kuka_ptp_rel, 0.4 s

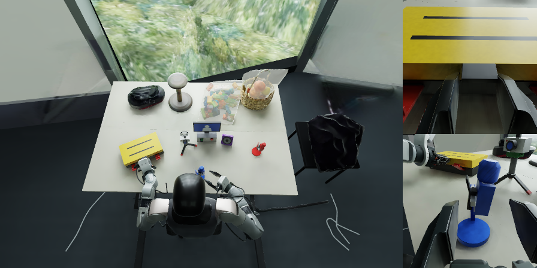R joints 20 -44 18 -18 30 -23 35, 196 -68 88, 56 83 -2, 83 -56 0, 46. L joints 7 28 7 -25 -39 27 32, 304 293 54, 86 40 -32, 42 -91 0, 30. Camera -144 -41 1193, 47 1 -88, 1 -100 0

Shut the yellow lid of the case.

R: GRIP(47.3)
L: PTP_REL {A1 0.14, A2 -0.32, A3 -0.07, A4 0.11, A5 0.53, A6 -0.41, A7 -0.23}
L: GRIP(42.8)
